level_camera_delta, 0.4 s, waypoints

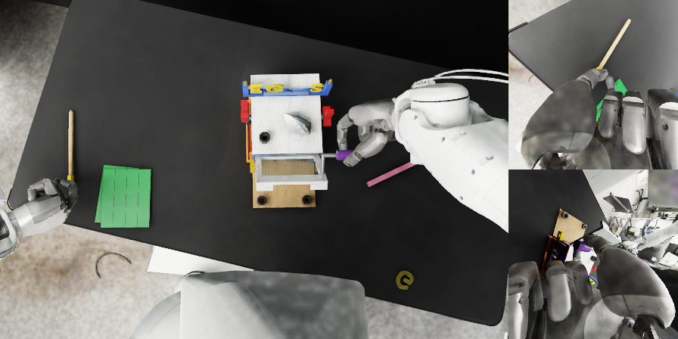R 176 792 147, -28 79 -54, 1 -56 -83, 16, tips -43 -82 195, -41 -106 195, -24 -78 96, -5 -82 91, 16 -87 80. L -445 957 116, -5 60 80, 100 0 6, 4, tips -39 88 190, -40 98 190, -25 77 99, -5 79 94, 14 83 85. Camera 1012, 0 99 15, 100 0 0

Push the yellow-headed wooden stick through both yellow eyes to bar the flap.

R502531445500500500484t500501500i500500500r500500500 L500500500500500500501t500500500i500500500
